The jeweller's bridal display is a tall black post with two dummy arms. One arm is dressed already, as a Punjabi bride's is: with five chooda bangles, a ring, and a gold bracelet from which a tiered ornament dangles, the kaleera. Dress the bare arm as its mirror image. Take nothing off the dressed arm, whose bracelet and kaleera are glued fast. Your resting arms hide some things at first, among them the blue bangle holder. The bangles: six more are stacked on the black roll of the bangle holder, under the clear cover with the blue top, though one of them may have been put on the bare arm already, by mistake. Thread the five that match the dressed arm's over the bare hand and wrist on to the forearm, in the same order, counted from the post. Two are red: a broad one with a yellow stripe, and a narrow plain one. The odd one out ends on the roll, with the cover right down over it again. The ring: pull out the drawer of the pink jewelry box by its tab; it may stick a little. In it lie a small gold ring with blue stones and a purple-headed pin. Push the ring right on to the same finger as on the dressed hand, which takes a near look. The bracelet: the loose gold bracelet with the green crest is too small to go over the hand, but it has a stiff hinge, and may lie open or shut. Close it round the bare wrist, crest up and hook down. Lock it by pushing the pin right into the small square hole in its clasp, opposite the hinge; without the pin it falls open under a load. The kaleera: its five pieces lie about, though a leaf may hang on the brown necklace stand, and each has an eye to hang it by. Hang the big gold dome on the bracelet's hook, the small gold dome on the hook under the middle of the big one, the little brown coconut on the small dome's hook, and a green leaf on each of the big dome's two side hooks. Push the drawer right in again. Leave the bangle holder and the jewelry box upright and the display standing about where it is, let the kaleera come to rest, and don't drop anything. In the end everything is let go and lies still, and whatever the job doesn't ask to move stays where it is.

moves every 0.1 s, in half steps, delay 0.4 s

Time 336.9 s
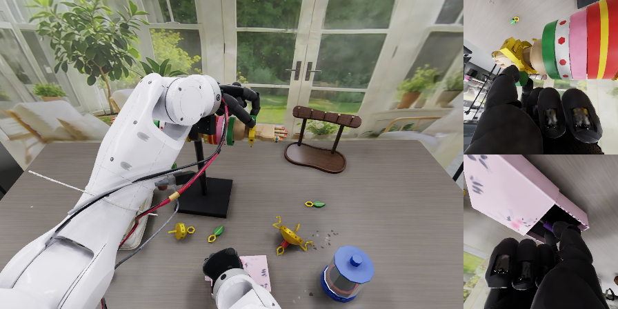C543 R486661311480598498511500401008e574602244 L510584375569571487514505599015e436587282

R494490505
R496492505
R498492506
R498492506
R498492506
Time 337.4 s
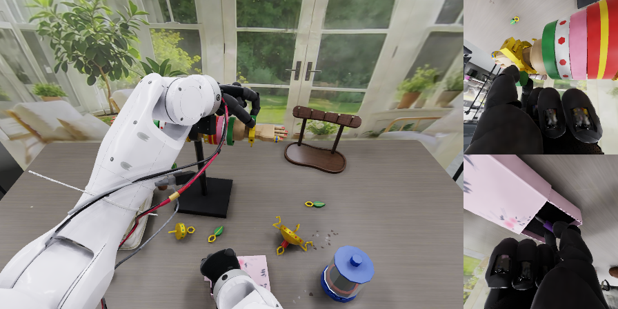C543 R484661310474597498512501401008e574603242 L510584375569571487514505599015e436587282

R496494505
R498496503
R499496502
hold
hold
hold
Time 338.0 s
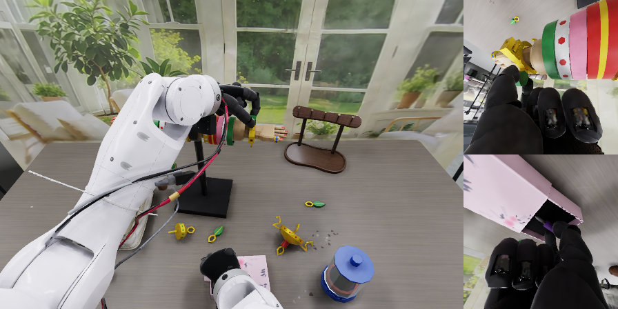C543 R484660311474596498512501401008e574603242 L510584375569571487514505599015e436587282

hold
R499476502
R500450500
R499434504
R500434503
R505436514508486506500
R511438523515472511500
R527442532517468510500
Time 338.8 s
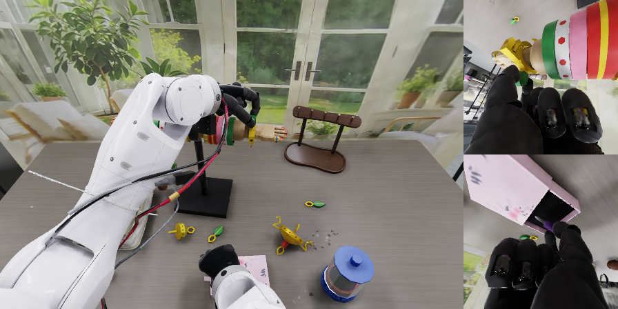C543 R484652311474596498511501401008e577601243 L510584375569571487514505599015e436587282

R529442536517468510500
R531442539519470508500e560448516
R533442543519470508500e555446520
R533440546519468508500
R536440549519468508500
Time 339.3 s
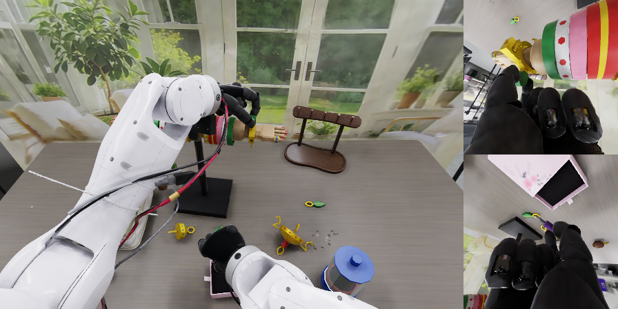C543 R485638315466594501530512405008e585595246 L510584375569571487514505599015e436587282

R538440550519470508500
R539440553517470510500
R537440551517470510500
R537440554520470510500
R536440553519470511500
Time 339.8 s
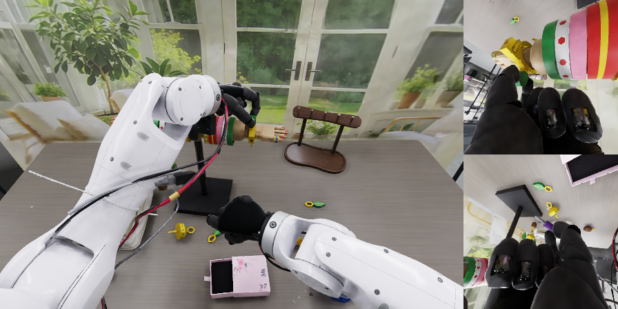C543 R491623324456590504555530422008e597584249 L510584375569571487514505599015e436587282

R536442553517470510500
R533442553517470510500
R529442553517470510500
R526446553517470510500
R523448554517470510500
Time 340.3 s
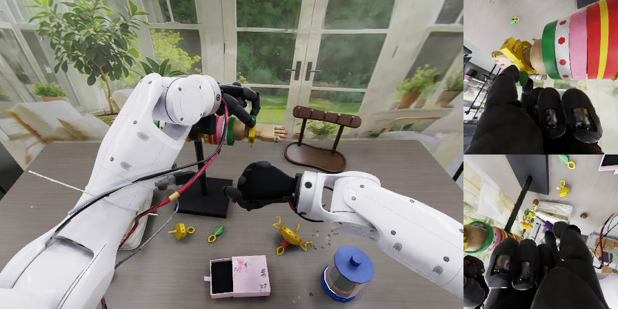C543 R498608334446584503570547447008e599577256 L510584375569571487514505599015e436587282

R519456556516470512500e458460578
R518460557516470512500e445448586
R512482538509484504500
R503494520
hold
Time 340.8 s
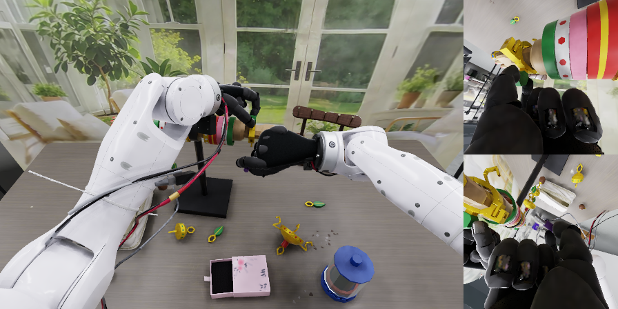C543 R504594345437578498576561478008e593573268 L510584375569571487514505599015e436587282

hold
hold
hold
hold
R499500504503494500500
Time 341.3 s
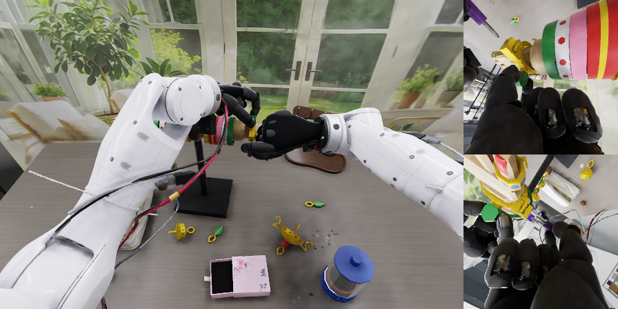C543 R506591351435576496575565489008e586567279 L510584375569571487514505599015e436587282

R499502509506486499500
R499502509503492500500
R498500506
hold
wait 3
R503502502497502500500
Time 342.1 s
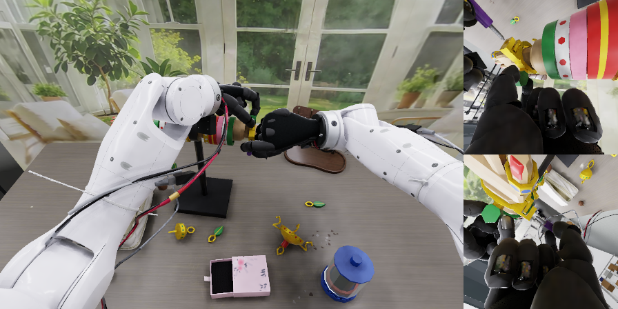C543 R506591352435576494576565494008e583565282 L510584375569571487514505599015e436587282

R503502507494504501500
R503502512
R501500516
R500500510
R500500510e497482510
R501500513e493480513
R502502511
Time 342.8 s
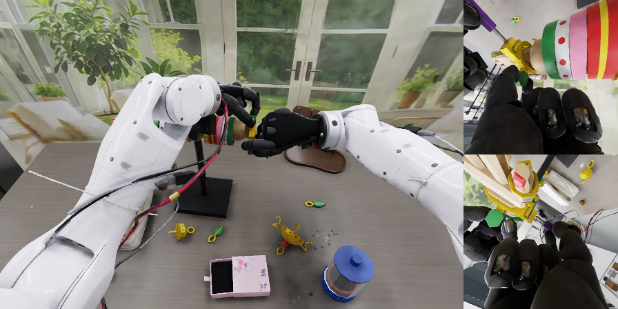C543 R507591354434575493575565491008e582565282 L510584375569571487514505599015e436587282

R501502513
R501502516
R501500513
R500500507
hold
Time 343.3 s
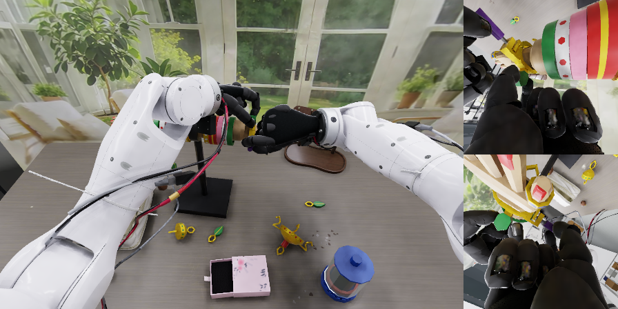C543 R507591356434575493575565491008e580563285 L510584375569571487514505599015e436587282

hold
hold
hold
L500500500500500500520
L501500498500500500520
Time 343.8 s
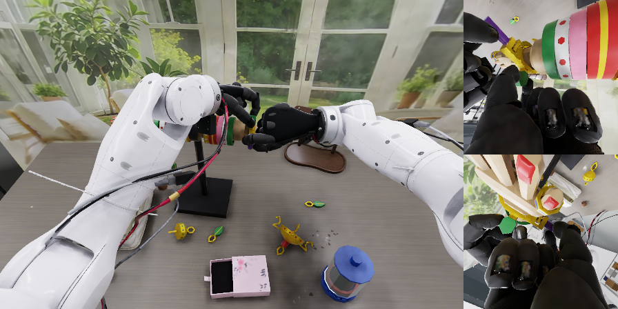C543 R507591358434575493575565491008e578562286 L510584375569571487514504599015e436587282

L501500498500500500513
hold
hold
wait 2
L488458503
L474414506
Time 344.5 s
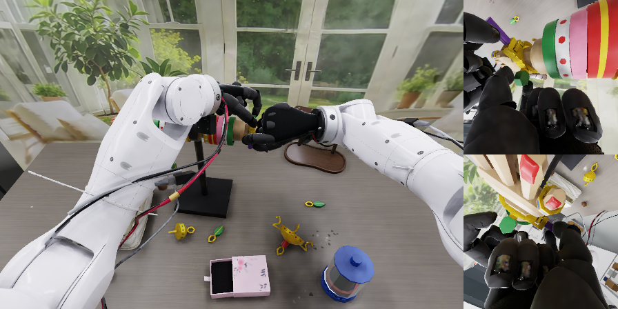C543 R507591358434575493575565491008e578562286 L510583375569571487514504599028e436586282

L479422509
L490466507
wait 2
R500500500500500500514
R500500500500500500511
R500500500500500500505
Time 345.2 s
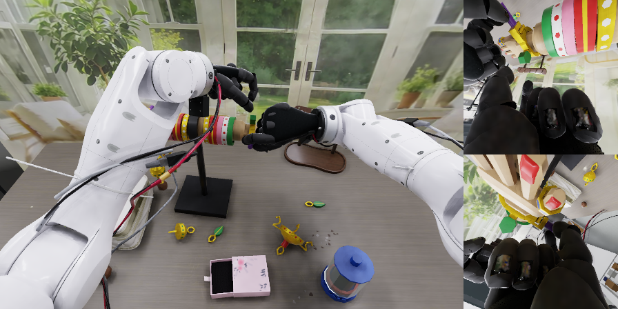C543 R507591358434575493575565491008e578562286 L507573375569571487514504599028e435582285

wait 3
R514482491
R530464482
R541450480
R541450480
R525468489
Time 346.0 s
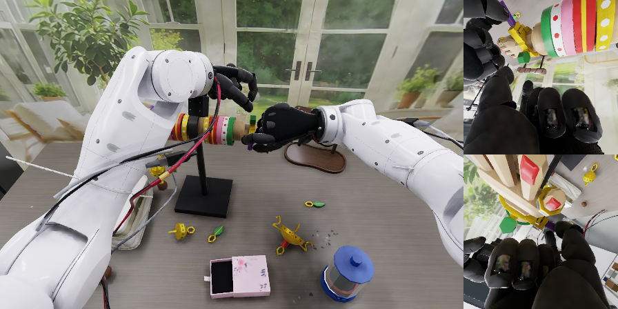C543 R507591358435575493576565491013e579562286 L507573376569571487514504599028e435582285

R511486495e516484495
Re507488500
hold
hold
hold
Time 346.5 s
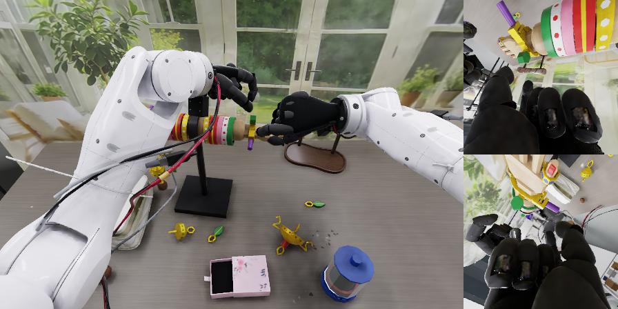C543 R514582354434575494575565491013e587559281 L507573376569571487514504599028e435582285

hold
hold
R498526486497504493500 L487504473499498504500
R497550470494508488500 L471508447501496508500
R497560460492508487500 L467512437503496510500
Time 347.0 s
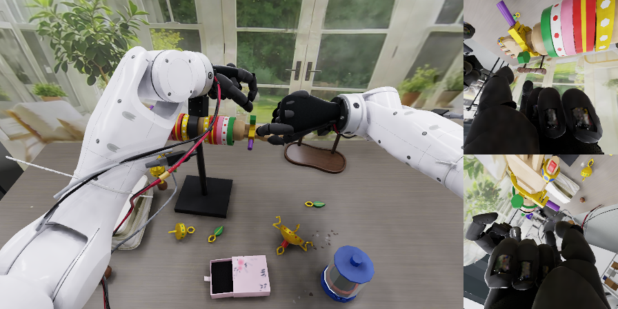C543 R514582354434575493576565491013e588558281 L507573376569571487514504599028e435583285

R497558460492508487500 L468520435503496507500
R497556460492508487500e530494472 L470524436503496507500
R497556460491506486500e528488476 L470528436501496508500
R499562457490506483495 L472532440501498508500
R495558459492506487495 L472538440501498506500
R496558458492506487495 L472544443501496506500
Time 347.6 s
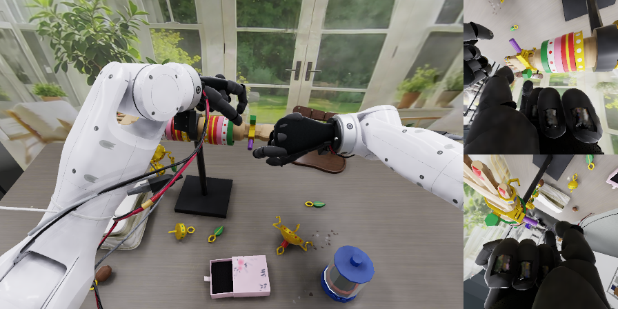C543 R513595347443582494581556481013e595560274 L499576362565575491509504599028e427590277

R496558458491508486495 L474548444500496507495
R496558458491508486495 L477552446500498507495
R496558458492506487500 L478554449501498506500
R495558459492506487500 L478556452501498506500
R493558458491508489500e509498487 L478560452499498504500
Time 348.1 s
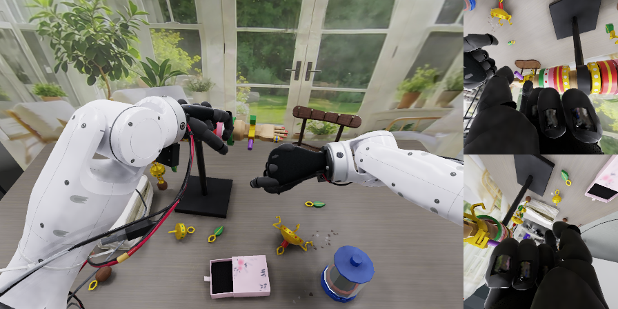C543 R513608338453588491586543473005e600560269 L492583350561579494506503600028e419596267

R494558456491508489507e508498489 L480560456499498504500
R497558456491506486500 L480562456499496504500
R495558459491506486500 L482564457499496504500
R495558459491508486500 L483564458499498504500
R495558459491508486500 L482566460499498504500
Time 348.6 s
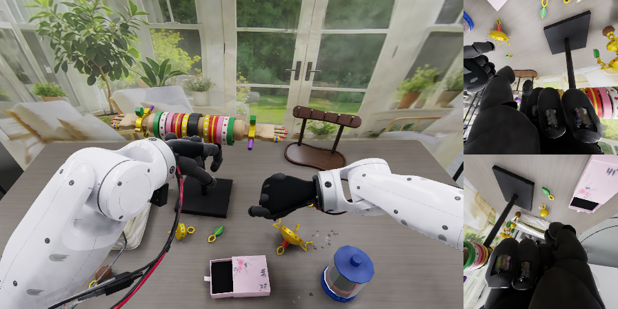C543 R512623329463592488588531464000e603561264 L486596338557582496504502600026e411601253

R494560461491508486500 L484568461499498504500
R493560463491508486500 L484568461
R490560463491508486500 L485568462499498504500
R491562464491508486500 L484570464
R492562467491508486500 L487572463499498504500
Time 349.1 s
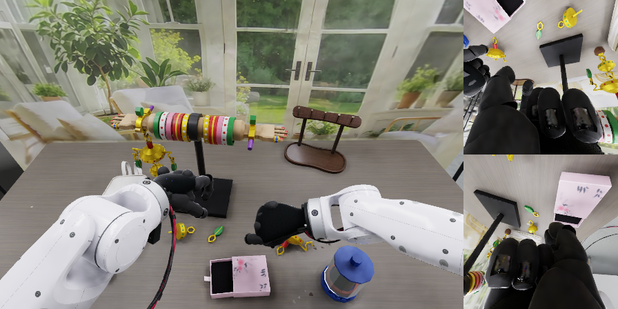C543 R511639319476596483588514455000e603564262 L480613329553585498501501600026e404602236

R494538478493504493500 L485574467
R493512490 L487574466498498503500
L486572468498498506500
L489572470
L490574473499498504500
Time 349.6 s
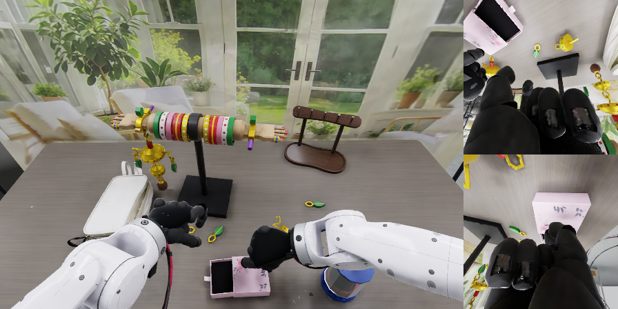C543 R510652313486597478586501448000e601567262 L476627322551586500499500600026e400600225

L489570475
L495546479
L498536486499498502500
L498534489
L499536487
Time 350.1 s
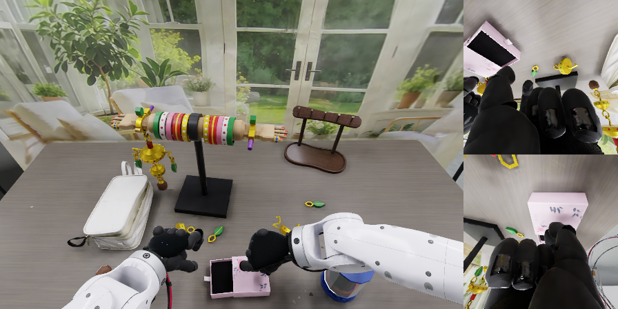C543 R510652312486596478586501448000e601568262 L473644316548588501498500600026e399599217

L501528488499498502500
L503522490
L503518492
L500518493
L502516494
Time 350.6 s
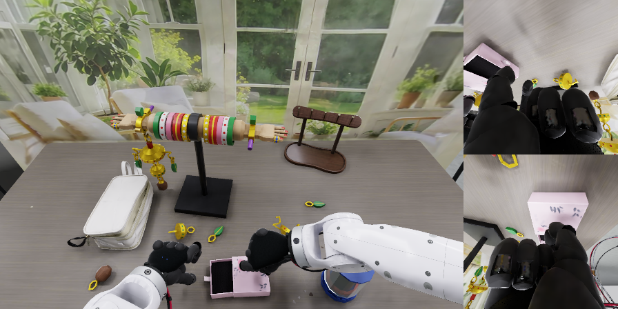C543 R510652312486596478586501448000e601568262 L471654313546589502496500600026e400599215

L503516492
L503514492
L505508494
L505502496
L504500498
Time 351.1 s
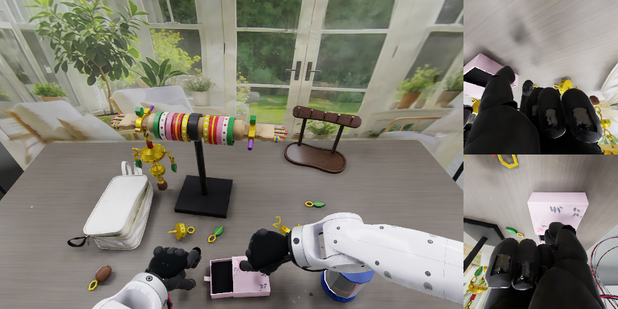C543 R510652312486596478586501448000e601568262 L471658312546589502496500600026e400599214

L504500498
L504500498
L504500498
hold
hold
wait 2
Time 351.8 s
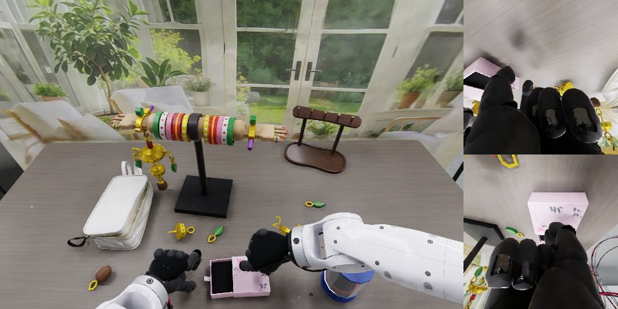C543 R510652312486596478586501448000e601568262 L471659312546589502496500600026e401599214

R500510500 L504502501
R500518500 L508504503
R500520497 L508502503502500501500
R500518497 L506502505
R498514499 L508502503
R500514500 L503500502
R500514500
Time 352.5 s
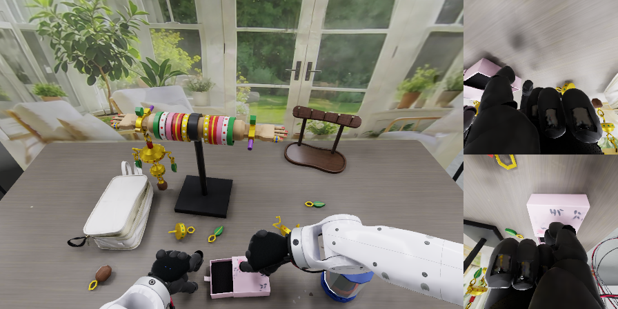C543 R510655312486596478585501448000e600569263 L472659312546589502496500600026e402600214

R501512498
R500506500
hold
hold
hold
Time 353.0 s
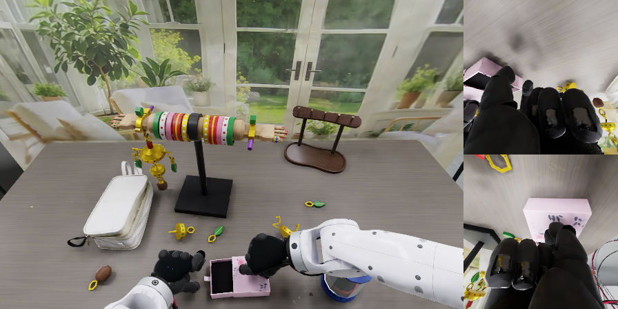C543 R510658312486596477585500448000e599570263 L473660312546589502496500600026e402600214

R500504500 L506512502
R500508500 L513524502
R501506498 L514524501
R502506497 L512516501
R502506497 L516506502
R502506497 L523502499
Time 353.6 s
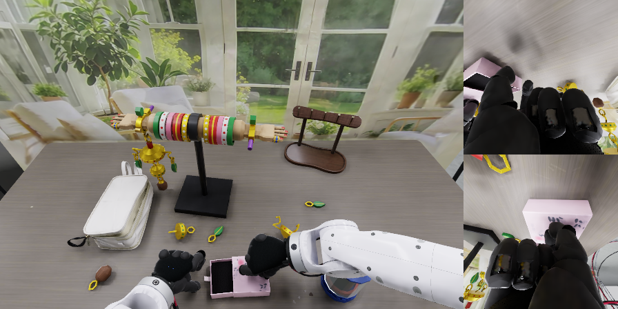C543 R509658312486596478586501448000e599571263 L474661312545589502496500600026e403601214

R502506497 L523500499
R502506497 L514502498
R502506497 L513502499
R502506497 L514502498
R502506497 L518502498
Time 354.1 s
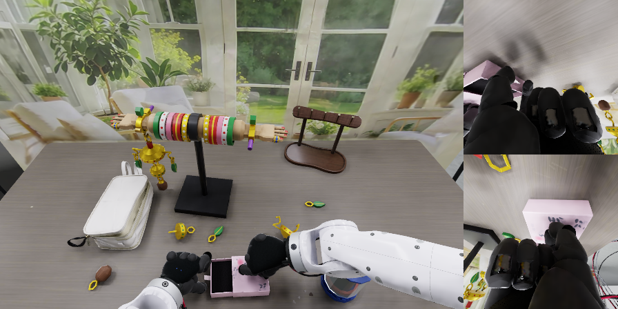C543 R509659312485596478585501448000e599571263 L478663312545589502496499600026e406603215

R502506497 L518502498
R502506497 L513502499
R502506497 L507502497
R502506497
R502506497
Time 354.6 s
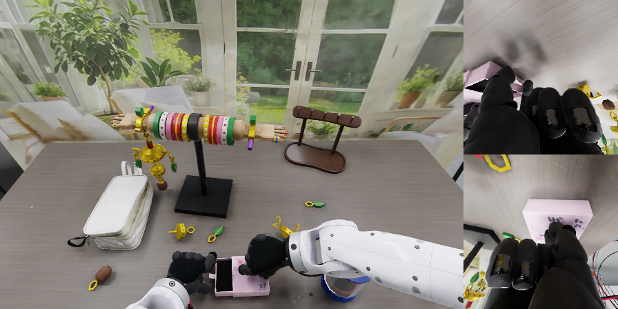C543 R509659312485596478585501448000e599571263 L481663313545589503496499600026e408604216

R502506497
R502506497
R502506497
R502506497
R502506497
R502506497
R502506497
R502506497
R502506497
R502506497
R502506497 L513500502
R502506497 L526500502
R502506497 L522498501
R502506497 L519498501
R502506497 L518500503
R502506497 L520498502
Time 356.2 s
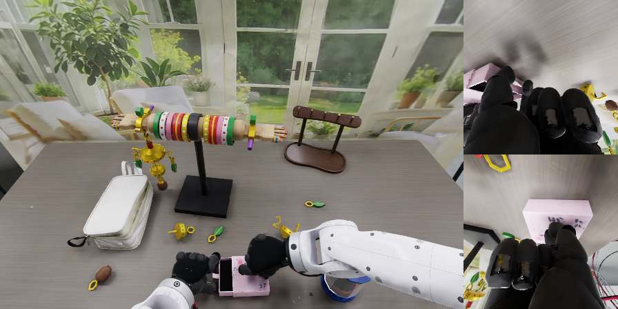C543 R509659312485596478585501448000e599571263 L483664312545589502496500600026e410604217

R502506497 L512498504
R502506497 L512498504
R502506497 L512500504
R502506497 L516500502
R502506497 L516498502
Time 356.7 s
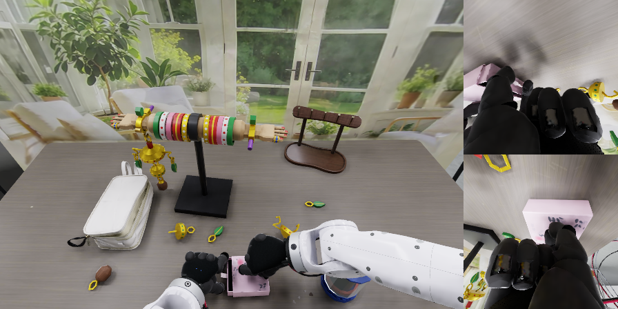C543 R509659312485596478585501448000e599571263 L489664312545589502496500600026e414606218

R502506497 L510498503
R502506497 L504498501
R502506497 L504498501
R502506497 L506498499
R502506497 L506498499
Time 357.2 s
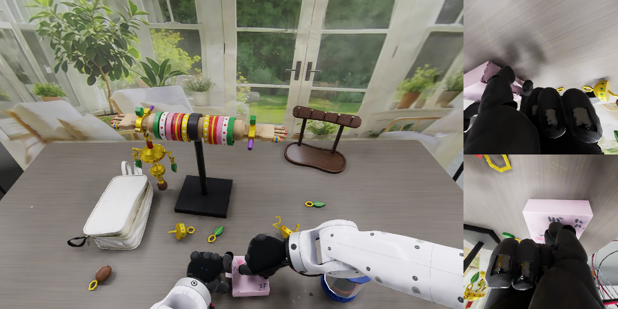C543 R509659312485596478585501448000e599570263 L491664313545589502495500600026e414606218

R502506497 L503498500
R504506495 L503498500
R504506495 L503498500
R502506497
R502506497
R504506495
R504506495
R502506497
R502480497 L472478497
R504456495 L444458496
R502450501 L446472503
R501462506 L472492504
R500476503 L490502500
R502480501 L489502502
R502482501 L489504502
R500482503 L489504502
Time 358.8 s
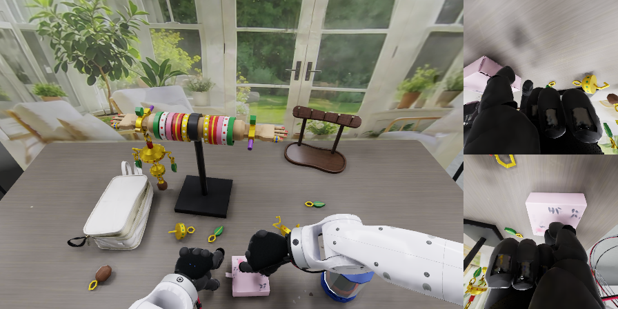C543 R510652312486596477586500448000e601568262 L486658312546589502497500600026e409604217

R500480503 L492502501
R500484503 L493502503
R500492503 L496500502
hold
hold
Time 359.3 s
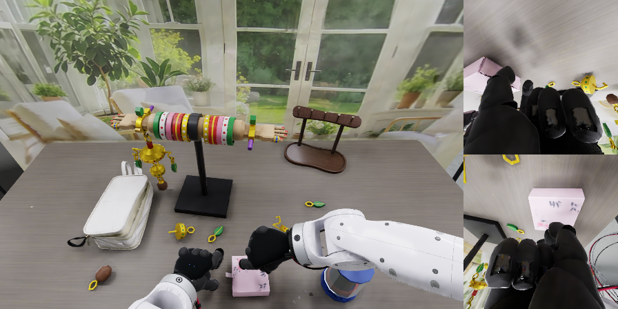C543 R509648311486596477586500448000e602566262 L485658312546589502496500600026e409604217

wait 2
L473500500
L450500501
L443500501
L468500499
L476500500
L477498501
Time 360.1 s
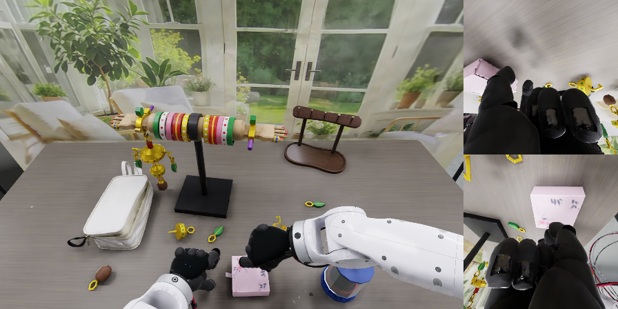C543 R510647312486596478586501448000e602566262 L479659313546589502496500600026e407603216

L472498502
L480498500
L483500500
L486498499
L486498499
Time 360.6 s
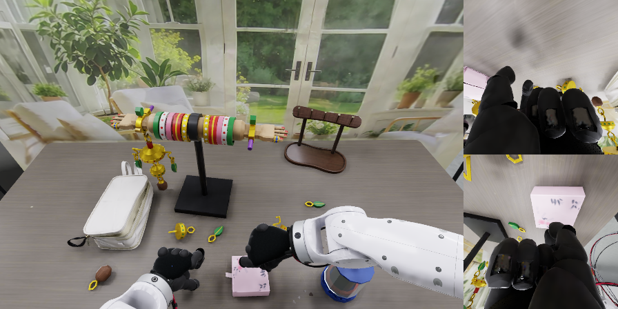C543 R510647312486596478586501448000e602566262 L472659313545589502496500600026e402600215

L487498501
L488500499
L494500501
hold
hold
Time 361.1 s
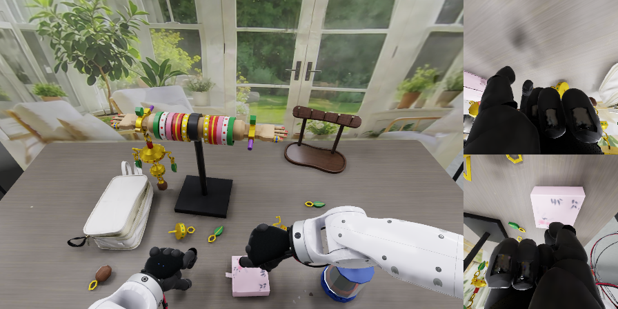C543 R510647312486596478586501448000e602566262 L468659313545589502496500600026e399598214

hold
R493500503e497504500
R473496510508504503500e492516501
R442492519514508508500e480536500
R412484526519512514500e470556498
R394470537525520520500e460572491
R390454544526532526500e452584478
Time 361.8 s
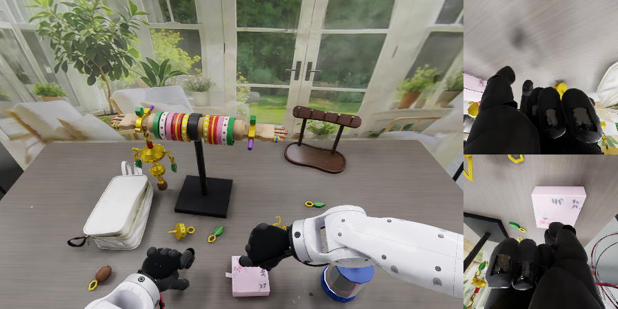C543 R509647313486597479585501447000e602567261 L467659313545589502496500600026e398598214

R401440552523544534500e443592463
R425428559519554538500e437596447
R468428568513568539500e432594431
R517436569506578539500e426588414
R570456560497586538500e427576400
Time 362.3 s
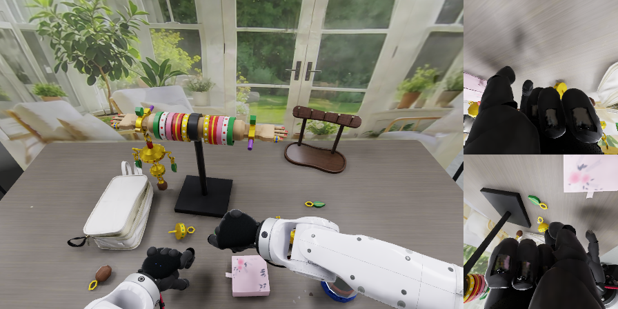C543 R488639324470595505571525434000e593581258 L467659313545589502496500600026e398598214

R618484546493590534500e427562393
R650512522488590531500e429546390
R665538493484586525500e434532393
R663552470483578520500e441518403
R643554455483566513500e451508418
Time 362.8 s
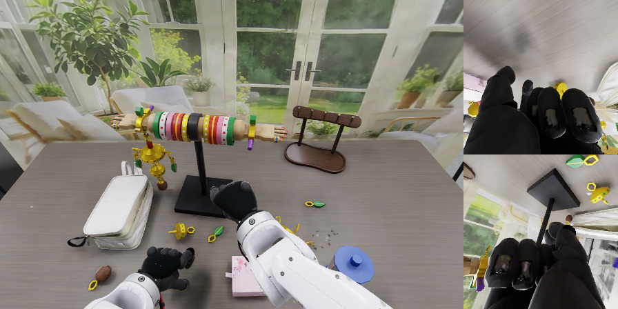C543 R496622344459581543497546411000e576602238 L467659313545589502496500600026e398598214

R612546455487550508500e461502437
R566530466492530504500e477500461
R527514483496512502500e490500483
R505504494
R498500499
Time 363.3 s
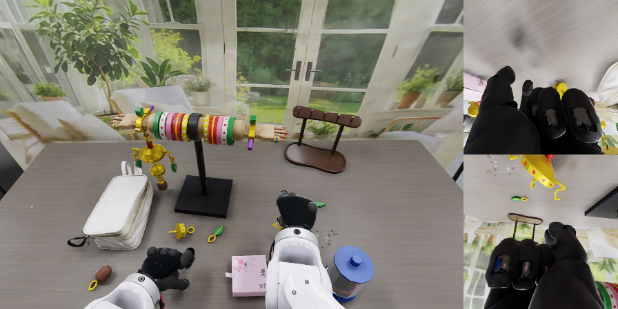C543 R533632339479582554439532428000e563608218 L467659313545589502496500600026e398598214

R498502499
hold
R498522499500500500540
R498538499500500500540
R501546496497502500525e466504485
R501526498497502500506e465504484
R502522497
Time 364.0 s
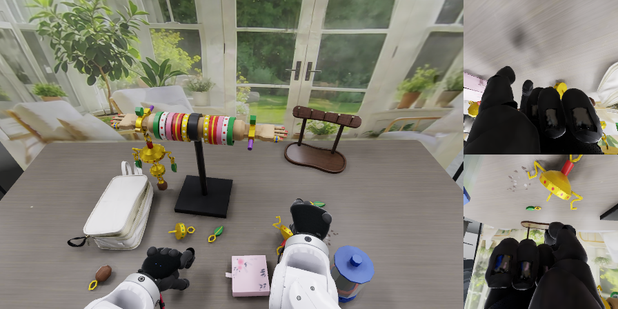C543 R536634337481582554435531431016e560608214 L467659313545589502496500600026e398598214

R503522500
R500526497
R500520497e479500492
R500518497e477500491
R502520497
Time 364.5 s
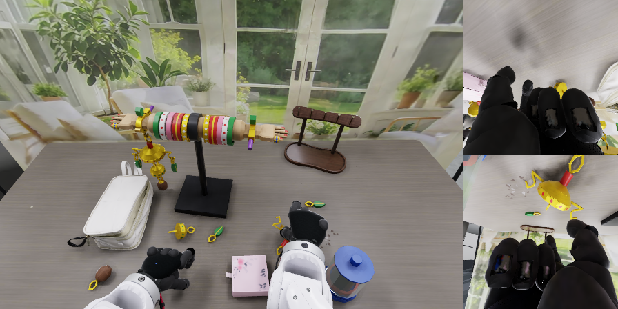C543 R536640337481582554434530431039e556608212 L467659313545589502496500600025e398598214

R501520498
R500514500
R500508500
hold
hold
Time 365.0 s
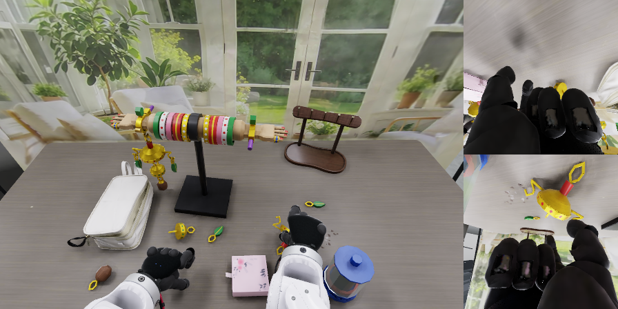C543 R536645337481582553434530431039e553608211 L467659313545589502496500600025e398598214

hold
R500516500
R499528502
R500534500
R500520500
R500516500
